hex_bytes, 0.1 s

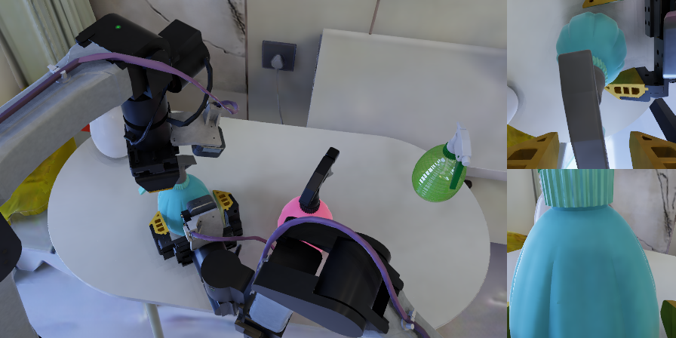R -110 760 404, -41 2 91, 91 1 41, 92. L -142 635 405, -4 100 1, 23 2 -97, 44. Camera 819, 0 85 53, 100 0 0

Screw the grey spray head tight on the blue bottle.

8097F57628397DB80C0007FE7F078F83E83E7E0824
